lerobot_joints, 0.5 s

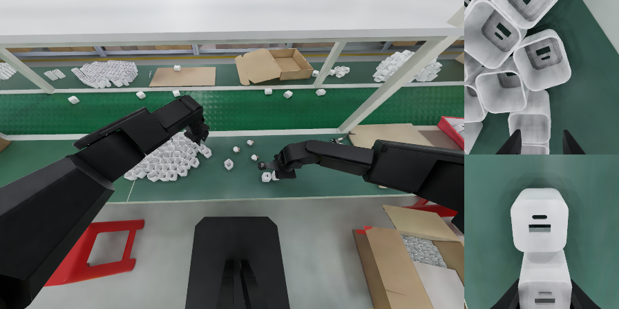R joints -45 42 84 -95 -41 30 67, 433 -181 52, 1 0 -100, 100 0 1, 33. L joints 52 -20 -63 64 124 84 -19, 601 183 67, 0 0 -100, 78 -63 0, 30. Torso joints 40. Base. Camera 216 24 602, 50 0 -86, 0 -100 -1
{"right_j1.pos": -44.8, "right_j2.pos": 41.7, "right_j3.pos": 83.7, "right_j4.pos": -95.1, "right_j5.pos": -40.7, "right_j6.pos": 29.7, "right_j7.pos": 66.5, "right_grip.pos": 33, "left_j1.pos": 52.3, "left_j2.pos": -20.1, "left_j3.pos": -63.0, "left_j4.pos": 63.8, "left_j5.pos": 124.5, "left_j6.pos": 83.9, "left_j7.pos": -18.8, "left_grip.pos": 30, "t1.pos": 40.1, "forward.pos": 0.0, "left.pos": 0.0, "turn_left.pos": 0.0}

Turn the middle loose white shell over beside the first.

{"right_j1.pos": -44.3, "right_j2.pos": 40.7, "right_j3.pos": 84.0, "right_j4.pos": -93.9, "right_j5.pos": -39.9, "right_j6.pos": 29.4, "right_j7.pos": 66.0, "right_grip.pos": 27, "left_j1.pos": 50.6, "left_j2.pos": -19.0, "left_j3.pos": -60.7, "left_j4.pos": 63.0, "left_j5.pos": 117.0, "left_j6.pos": 84.3, "left_j7.pos": -23.3, "left_grip.pos": 17, "t1.pos": 40.1, "forward.pos": 0.0, "left.pos": 0.0, "turn_left.pos": 0.0}
